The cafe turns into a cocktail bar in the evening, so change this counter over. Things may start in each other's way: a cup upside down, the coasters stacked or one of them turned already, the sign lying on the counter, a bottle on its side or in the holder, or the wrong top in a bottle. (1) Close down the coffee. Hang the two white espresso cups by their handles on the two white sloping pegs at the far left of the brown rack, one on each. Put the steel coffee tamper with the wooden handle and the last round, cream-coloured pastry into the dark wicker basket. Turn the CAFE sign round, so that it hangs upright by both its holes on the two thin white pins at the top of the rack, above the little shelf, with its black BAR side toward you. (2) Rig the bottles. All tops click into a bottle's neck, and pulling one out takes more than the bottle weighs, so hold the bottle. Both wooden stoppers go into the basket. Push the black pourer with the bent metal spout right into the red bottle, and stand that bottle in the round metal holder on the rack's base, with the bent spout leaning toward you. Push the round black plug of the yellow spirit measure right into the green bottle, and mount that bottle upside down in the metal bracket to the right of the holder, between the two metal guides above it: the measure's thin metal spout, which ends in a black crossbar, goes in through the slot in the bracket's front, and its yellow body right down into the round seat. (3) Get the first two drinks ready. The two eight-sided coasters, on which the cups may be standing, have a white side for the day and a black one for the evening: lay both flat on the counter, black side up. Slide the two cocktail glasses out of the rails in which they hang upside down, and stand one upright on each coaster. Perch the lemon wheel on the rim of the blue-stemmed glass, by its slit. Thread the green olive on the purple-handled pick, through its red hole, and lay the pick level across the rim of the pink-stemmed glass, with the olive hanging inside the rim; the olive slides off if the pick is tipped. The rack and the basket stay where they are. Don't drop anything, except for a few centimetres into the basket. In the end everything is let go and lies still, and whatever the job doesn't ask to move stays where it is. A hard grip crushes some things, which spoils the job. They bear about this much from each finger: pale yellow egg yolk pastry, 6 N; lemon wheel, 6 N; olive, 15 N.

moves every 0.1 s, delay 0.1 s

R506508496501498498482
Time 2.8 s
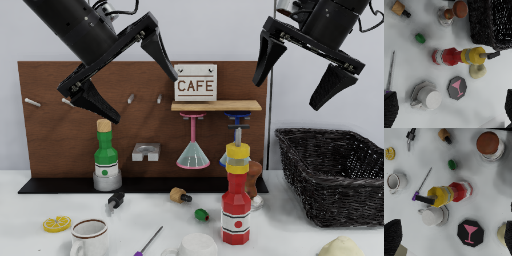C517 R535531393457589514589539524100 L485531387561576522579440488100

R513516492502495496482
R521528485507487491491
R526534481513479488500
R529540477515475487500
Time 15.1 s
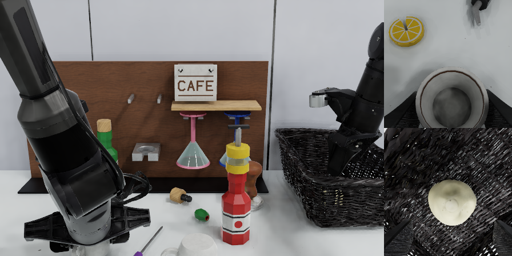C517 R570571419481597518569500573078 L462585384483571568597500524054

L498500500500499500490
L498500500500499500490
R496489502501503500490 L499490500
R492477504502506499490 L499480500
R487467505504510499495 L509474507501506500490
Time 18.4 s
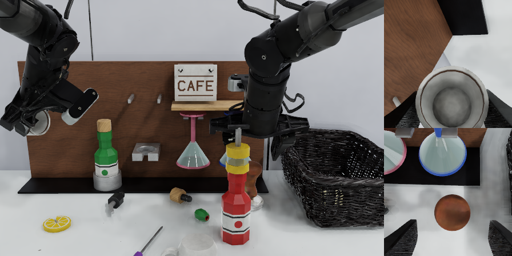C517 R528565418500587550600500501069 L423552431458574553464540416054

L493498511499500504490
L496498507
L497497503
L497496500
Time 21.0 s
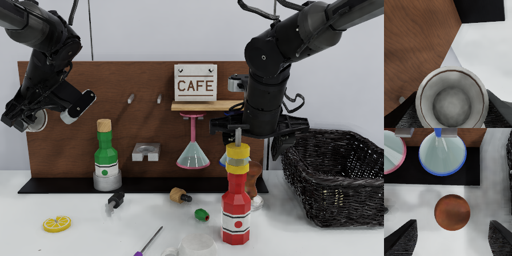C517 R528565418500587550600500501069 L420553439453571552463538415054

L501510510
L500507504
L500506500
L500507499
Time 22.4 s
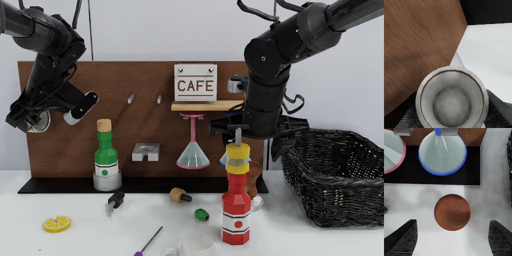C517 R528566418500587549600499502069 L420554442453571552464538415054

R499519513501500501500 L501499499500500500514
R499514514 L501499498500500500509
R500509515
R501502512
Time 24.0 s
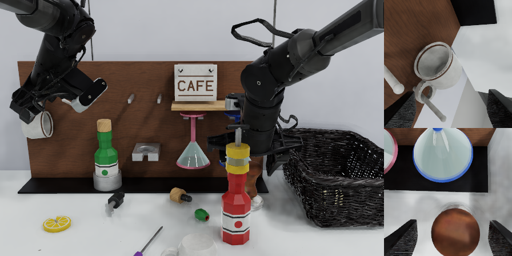C517 R527574422499587550600500502069 L426547434453572551463536414066

L503487500
L503489500
L502493500
L500496501
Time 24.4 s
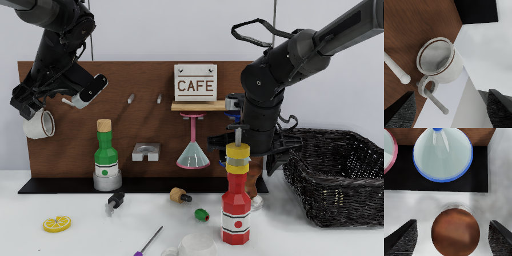C517 R527574422499587550600500502069 L427544434453572552463537415066

L500497501
L500498501
L500498501
hold
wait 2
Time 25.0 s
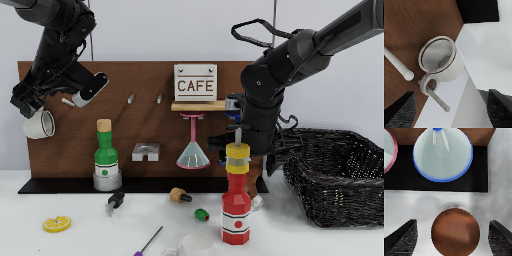C517 R527574422499587550600500502069 L427544434453571552464538415066

hold
hold
R500500499499501500463
R500500499499501500463
R501501499499500500478
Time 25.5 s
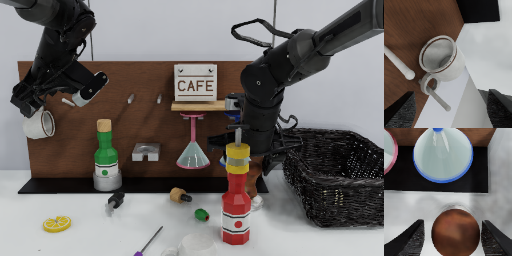C517 R527574423499587550600500502049 L427544434453571552464538415066

R500501498500500500490
R500501498500500500490
R500501499499500500490
R499490499
R498478499500499500490
R502462500502501501490
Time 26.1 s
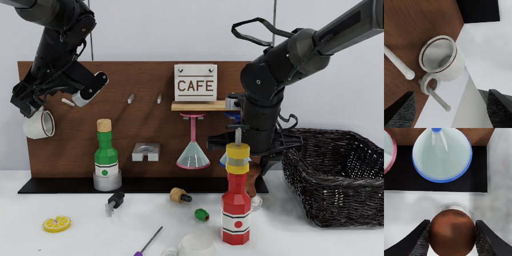C517 R528574422500587549600500501043 L427544434453571552464538415066

R504447503504501503490
R508430508507503506490
R512421511510504507490
R516423510510505507490
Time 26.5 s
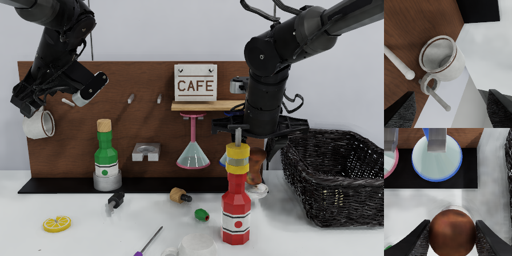C517 R530564421500588547600501498043 L427544434453571552464538415066

R519429508509505507490
R521435506508505507490
R523439506507505506490
R523444507507506506490
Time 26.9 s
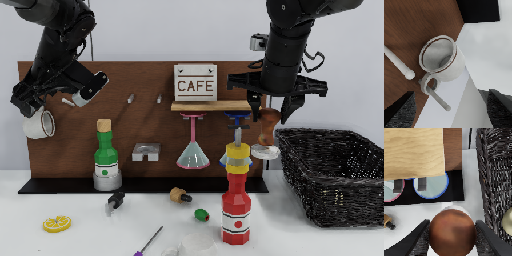C517 R536547423498586551599507491043 L427544434453571552464538415066

R523449508507506505490
R525456509507506505490
R527461510506506504490
R529469513505506503490
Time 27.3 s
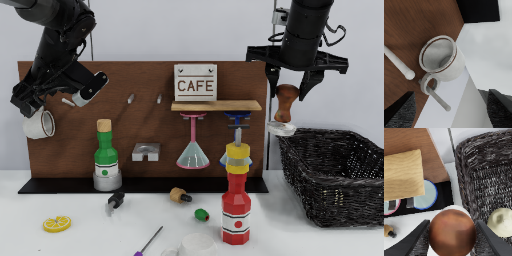C517 R544537425499585553598511484043 L427544434453571552464538415066

R529475516505506502490
R528487519504505501490
R528498521503504500490
R527511524501502499490
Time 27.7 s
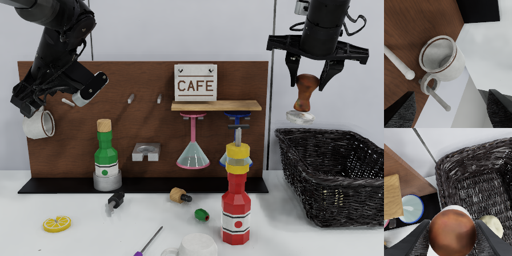C517 R554535429503585553596512476043 L427544434453571552464538415066

R526517526500500498490
R522521526500495497490
R518523525501491495490
R510512522502488495490
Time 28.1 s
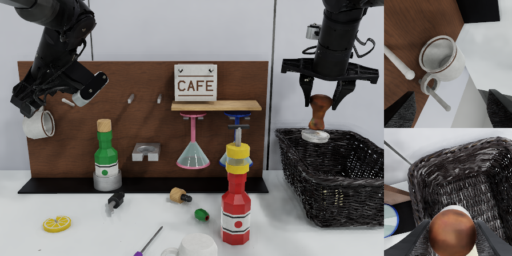C517 R563546435505588547597507476043 L427544434453571552464538415066

R504500520504487496490
R498492518506484497490
R495491516506481496490
R495506514507485497490
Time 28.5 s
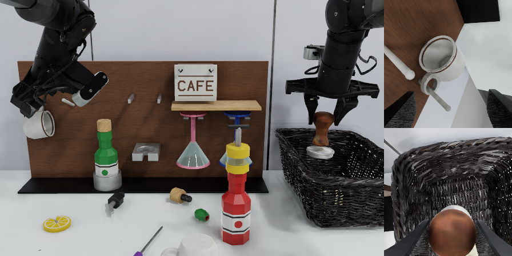C517 R565554438503590544600502490043 L427544434453571552464538415066

R496520513507490499490
R497528511507496500490
R498529510506498501490
R498520510506499501490
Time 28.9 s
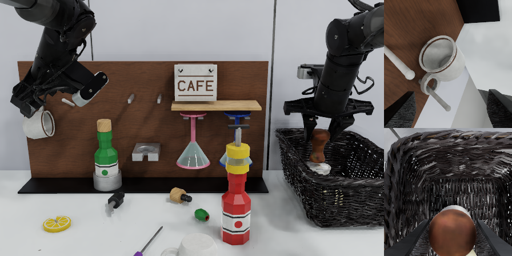C517 R565565439499590544600500501043 L427544434453571552464538415066

R499510511507499501490
R500497511507500501490
R501492509506500500490
R501492507504500500490
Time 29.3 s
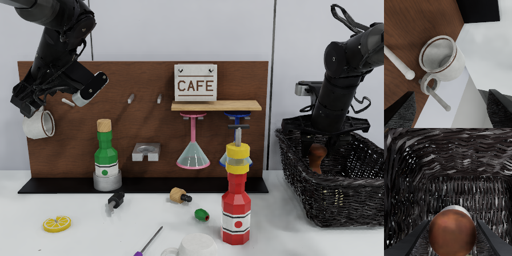C517 R564572440498589546600501502043 L427544434453571552464538415066

R501492506504500500490
R501492506504500500490
R501492506504500500490
R501492506504500500490
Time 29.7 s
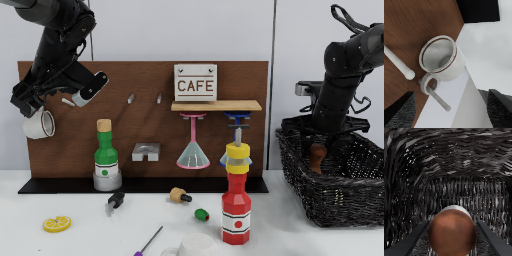C517 R564572440498588547600501502043 L427544434453571552464538415066

R501492505503500500490
R500493504
R500494503
R500494502
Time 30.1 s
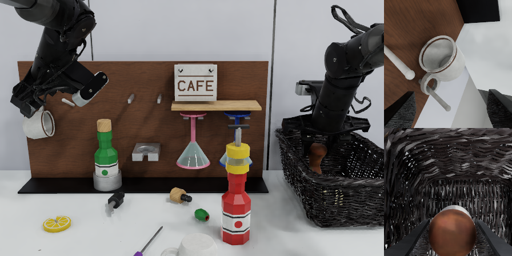C517 R564571441499588548600501502043 L427544434453571552464538415066

R499494502
R499495502
R499495502
R500495502
R500496501
R500498500
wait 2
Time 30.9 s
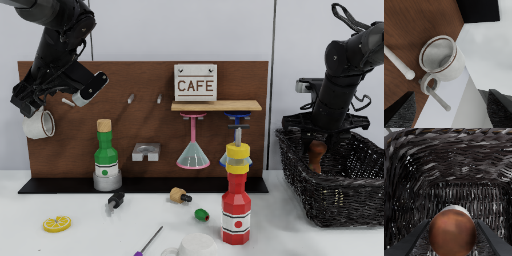C517 R564570442498587549600501502043 L427543434453571552464538415066

hold
hold
R500500500500500500522
R500500500500500500522
R500502499500500500514
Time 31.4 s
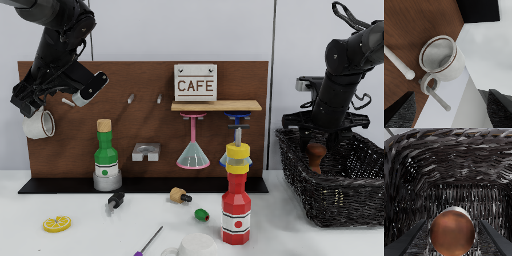C517 R564568442498586550600501502056 L427543434453571552464538415066

R500510496
R500514495496500499500
R501514494496500499500
R500513494496500500500
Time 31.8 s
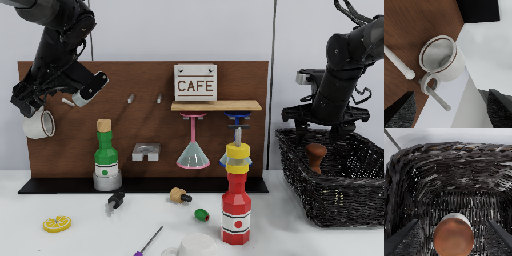C517 R564566443498585553600501502063 L427543434453571552464538415066

R500503489496500500500 L504496500502499494495
R500491485497500500500 L509492501505499488495
R499478481 L515488501508498482500
R498466480 L519487502510498478500
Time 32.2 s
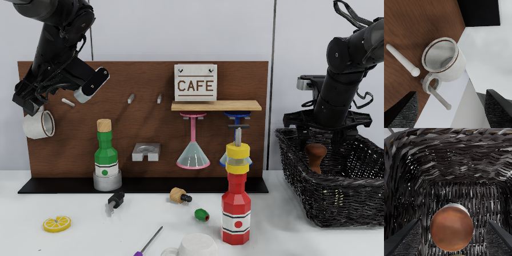C517 R565568440499587549600500502063 L429542434457573553467542416062

R498466483 L521490502510497476500
R498472486 L521494502509497476500
R497484490 L521496501507496476500
R497492494 L520497500507496477500
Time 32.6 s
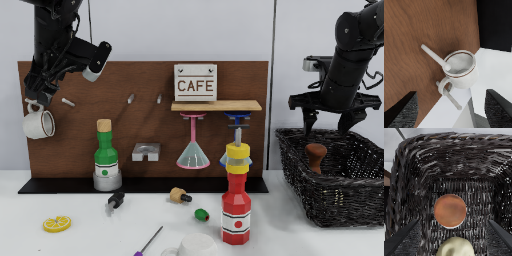C517 R565558436499587550600500502063 L435537434473575560482557420062

R497496496 L519499499506495477500
R498496497 L519500499506495477500
R498496497 L519502498505493476500
R497496497 L519504498505492475500
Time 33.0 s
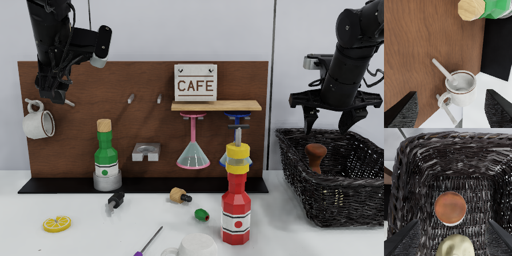C517 R565558435499587550600500502063 L440536434487576563501564423062

R498497498 L518507496504491473500
R498498499 L517510495503490472500
L516514493502487471500
L517517492501485470500
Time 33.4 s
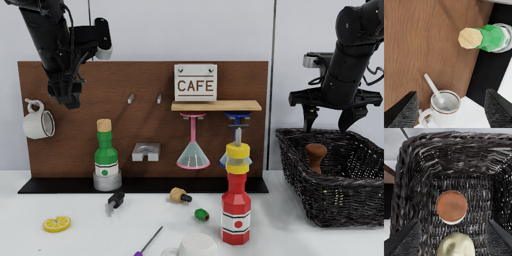C517 R565557435499587550600500502063 L446538431501576565526562426062

L516522489500482469500
L515526487499480467500
L514525487499479468500
L512523488500479469500
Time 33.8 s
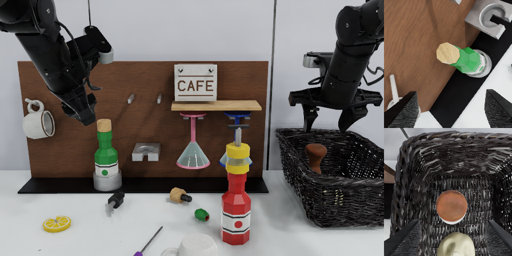C517 R565557435499587550600500502063 L451546426513575565557548433062

L510516491502479473500
L508512494504479475500
L506506499506480478500
L506503502508481480500
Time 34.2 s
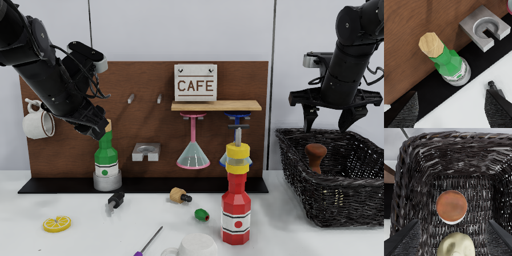C517 R565557435499587550600500502063 L454552423518570569582528450062

L505500506509480481500
L504499509510479482500
L503501512511479484500
L501506513511479486500
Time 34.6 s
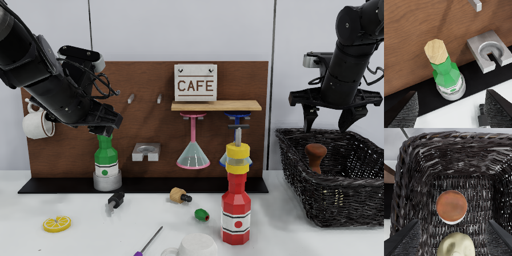C517 R565557435499587550600500502063 L457552424516559579594515470062

L500514512509479489500
L499520512508479490500
L499528510507479493500
L499535509506479494500
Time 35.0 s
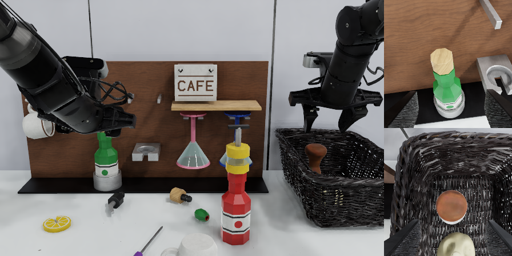C517 R565557435499587550600500502063 L458555429505550587600505492062

L499535510506482496500
L498532510505484497500
L495522512504490498500
L494513514503493499500
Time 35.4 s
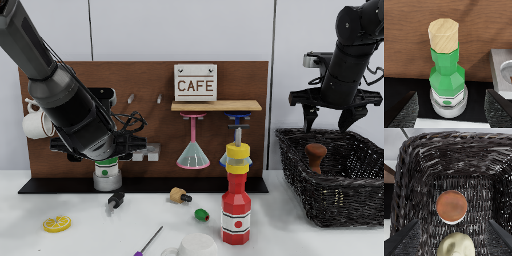C517 R565557435499587550600500502063 L459567431491546588600502509062

L494506511502496500500
L494502507502497500500
L494502503
L494502501
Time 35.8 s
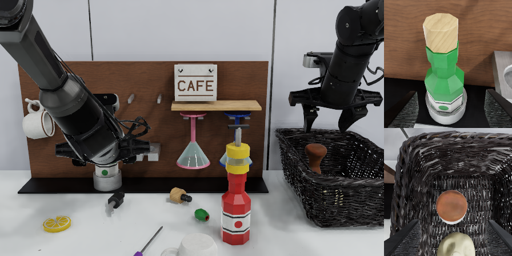C517 R565557435499587549600500502063 L460569434490545589599500511062

L494502501
L494502501
L495502501
L497502500
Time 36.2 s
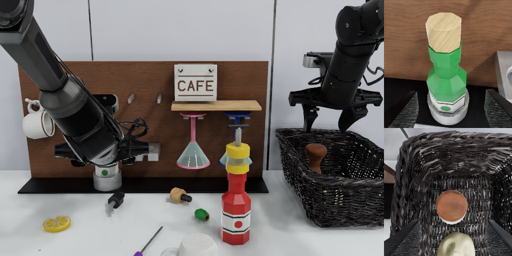C517 R565557435499587549600500502063 L459569434489544589599501512062

hold
hold
hold
hold
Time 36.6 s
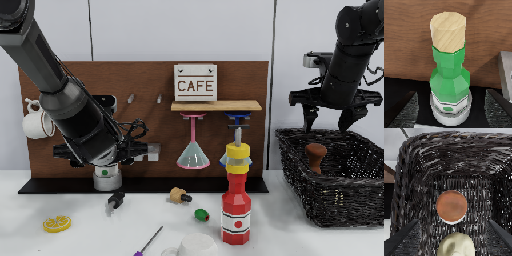C517 R565557435499587549600500502063 L458569434488544589599501513062

L499503507500502501500
L497506514500504501500
L497509519500505501500
L499511521499506500500
L501510518499505500500
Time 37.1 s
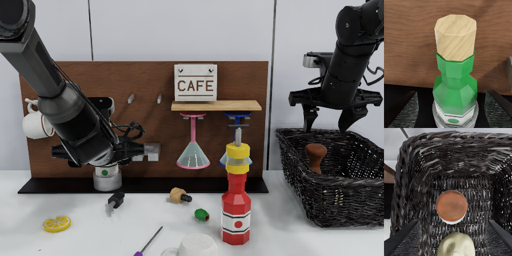C517 R565557434499587549600500502063 L456571439489543590599501512062

L503509515499504500500
L504506509499503500500
L504504504
L504502501
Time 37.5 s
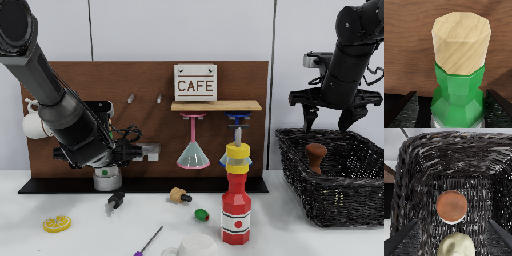C517 R565557434499587549600500502063 L455573444491543590600501510062

L504501500
L504501500
L504501500
L503501500
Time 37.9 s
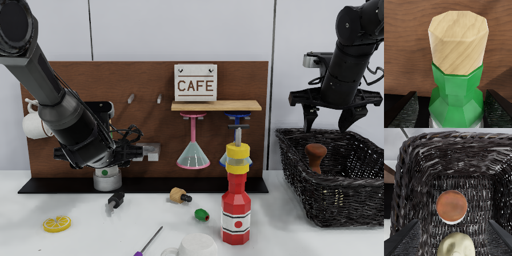C517 R565557434499587549600500502063 L456574444492543590600501509062

hold
hold
hold
hold
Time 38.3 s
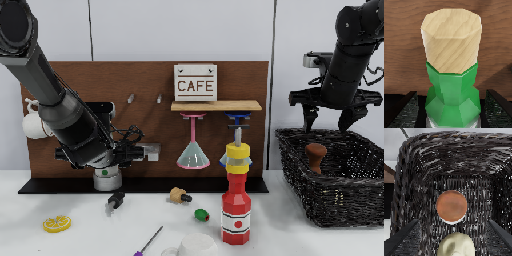C517 R565557434499587549600500502063 L456574444493544590600501508062

L500500500500500500471
L500500500500500500471
L500500500500500500485
L500500500500500500489
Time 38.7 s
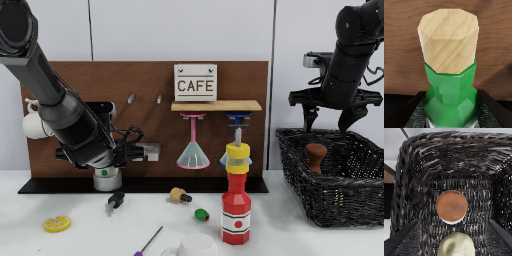C517 R565557434499587549600500502063 L457574444493544590600501507045

L500500500500500500489
L500500500500500500489
R490493496500496500485 L500488500
R480486492500491501485 L499477500
R463474484501483501492 L499466500
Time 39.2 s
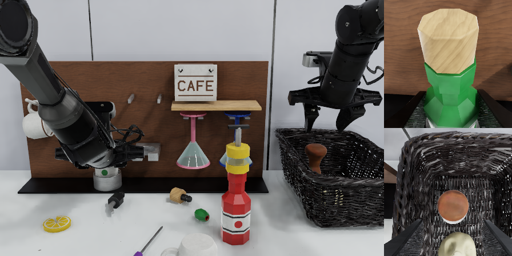C517 R564556434497587550600501503053 L457574444493544589600501507045

R450465477503476501500 L498456501
R443460471504472502500 L500452494500504501490
R442458468504471502500 L501451487498509502490
R445459464505470502500 L504458478495515504490
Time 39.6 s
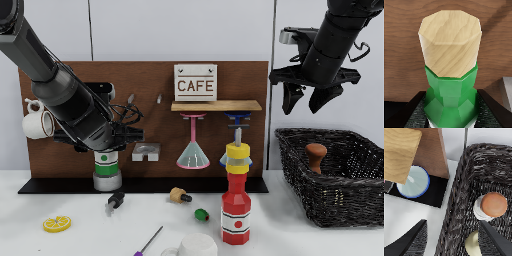C517 R548544427482584550596503528049 L457564442496547588600501504045

R447460462506470502500 L504466473494517505490
R449460459507470502500 L507473470493519506490
R450459457508470502500 L510475470493521507490
R453459454508470502500 L514475471495523508490
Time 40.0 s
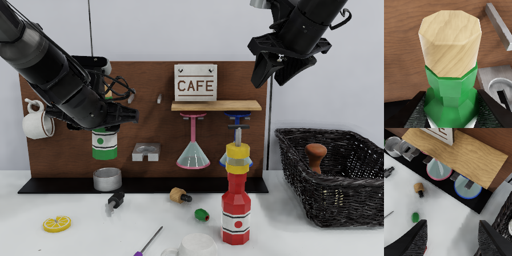C517 R530529415462580547581503559049 L459554434511554583599503485045

R455459453509470503500 L517475471496523508490
R461463455509473503500 L522475473498525507490
R466467457509475503500 L525475474499527506490
R473477467507481502500 L529477476500527504490
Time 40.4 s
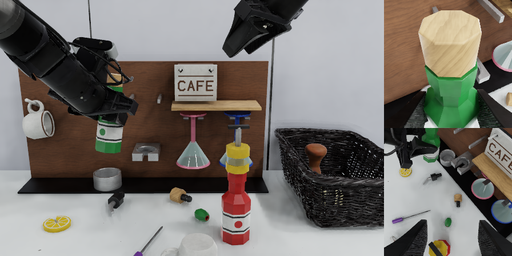C517 R516514400445573541558499581049 L466548425528561574590509458045

R478486475506485502500 L531477480501526502490
R483499489503491501500 L532481481501525499490
R486508498501496500500 L532485481501524497490
R491508503 L535489476500526495490
